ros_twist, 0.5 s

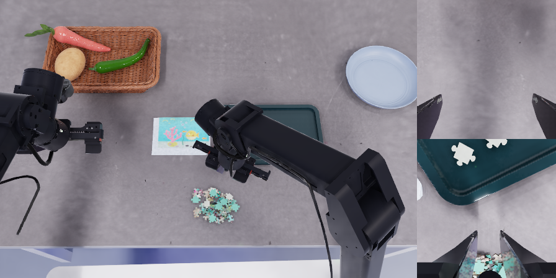R 279 -66 33, -2 3 -100, -46 -89 -2, 22. L 312 264 139, 24 0 -97, -1 -100 0, 87. Camera -4 -3 848, 41 -2 -91, -3 -100 1

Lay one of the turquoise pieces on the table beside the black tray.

right_twist: {linear: {x: -0.046, y: 0.034, z: 0.004}, angular: {x: 0.02, y: 0.00, z: -0.10}}
right_gripper: {position: 0.021}
left_twist: {linear: {x: 0.000, y: 0.000, z: 0.000}, angular: {x: 0.00, y: 0.00, z: 0.00}}
left_gripper: {position: 0.088}
